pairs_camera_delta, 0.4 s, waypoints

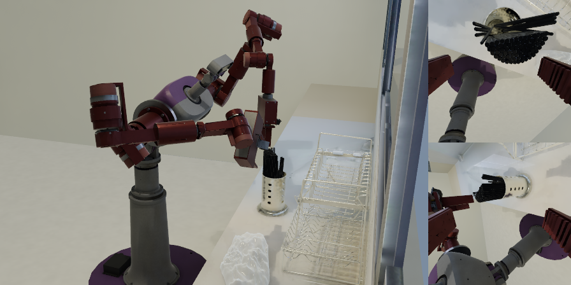R 143 31 1695, 29 36 89, -24 93 -30, 92. L 191 -9 1906, -3 97 22, 8 22 -97, 92. Base. Camera 923, 0 -94 -34

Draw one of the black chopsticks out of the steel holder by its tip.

R: position x=+0 y=+0 z=+0 rotation rx=+0.0 ry=+0.0 rz=-0.1 | L: position x=+6 y=+9 z=-4 rotation rx=+0.8 ry=-9.6 rz=-6.2
